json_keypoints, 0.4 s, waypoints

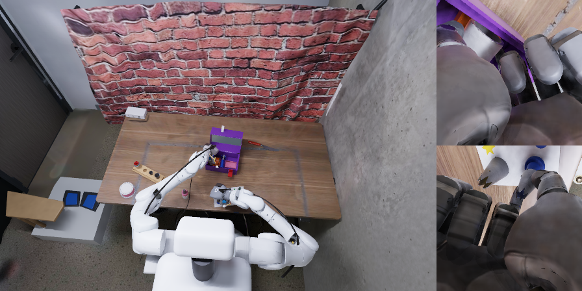R 364 -22 44, 18 -17 -97, -67 -74 1, 15, tips -57 -152 232, -54 -175 232, -28 -144 134, -8 -148 132, 10 -153 129. L 639 44 37, 2 25 -97, 99 -10 0, 49, tips -72 137 220, -71 196 220, -32 146 135, -10 144 129, 6 152 117. Camera -191 -40 1440, 56 3 -83, 8 -100 2
{"right": {"points": [341.8, -1.5, 160.2, 375.5, -9.5, 44.0, 351.9, -35.3, 44.2], "thumb": [-56.6, -151.6, 231.6], "index": [-54.4, -174.5, 231.8], "middle": [-28.4, -144.4, 133.8], "ring": [-8.1, -148.3, 132.2], "little": [10.3, -153.2, 129.4]}, "left": {"points": [636.0, 14.2, 153.2, 673.2, 40.6, 37.0, 604.4, 47.5, 37.1], "thumb": [-71.8, 136.7, 219.9], "index": [-71.5, 195.9, 220.3], "middle": [-32.4, 145.7, 134.5], "ring": [-10.2, 143.9, 129.2], "little": [5.9, 151.6, 117.1]}}

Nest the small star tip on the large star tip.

{"right": {"points": [378.6, 2.9, 209.3, 409.2, -10.3, 93.5, 395.7, -25.1, 93.4]}, "left": {"points": [635.2, 14.3, 171.8, 673.8, 40.7, 55.6, 602.3, 47.8, 55.7], "index": [-71.1, 195.2, 220.3], "middle": [-32.4, 145.7, 134.4]}}
